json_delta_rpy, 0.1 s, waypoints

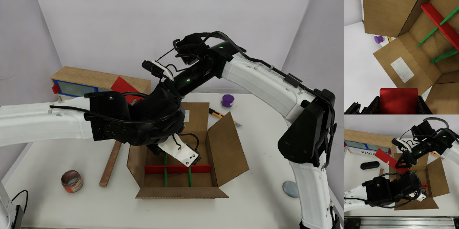R 274 43 297, -23 81 -54, -82 14 56, 50. L 217 -23 254, 63 -40 -66, -38 59 -71, 43. Camera -183 -18 678, 74 0 -67, 2 -100 2

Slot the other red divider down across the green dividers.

{"right": {"position": {"x": 0.4, "y": -0.4, "z": 2.3}, "rotation": {"roll": 0.3, "pitch": -0.4, "yaw": -0.1}, "grip": 0.52}, "left": {"position": {"x": 0.7, "y": 0.4, "z": 0.1}, "rotation": {"roll": 0.2, "pitch": 0.5, "yaw": 0.2}, "grip": 0.34}}
